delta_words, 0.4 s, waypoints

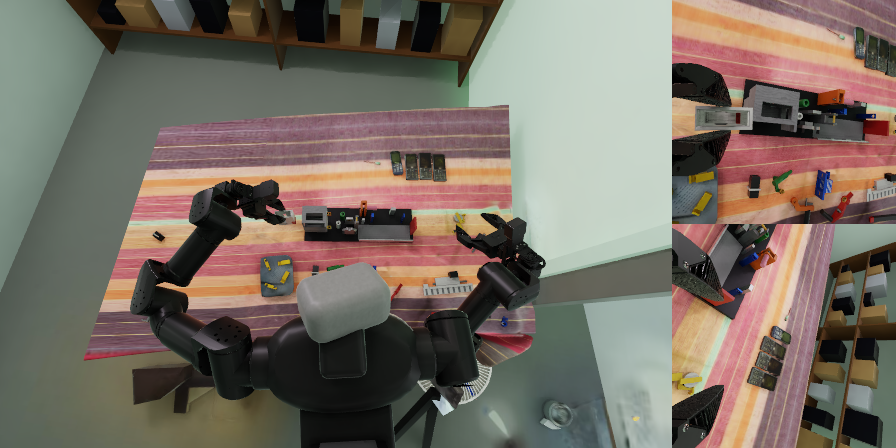R 422 1036 336, -36 56 75, 91 1 42, 92. L -199 1058 363, 49 87 4, 7 0 -100, 27. Camera 1286, -1 96 30, 100 2 0

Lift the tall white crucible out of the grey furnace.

L left 49 down 89 near 9 ccw 4 close 26
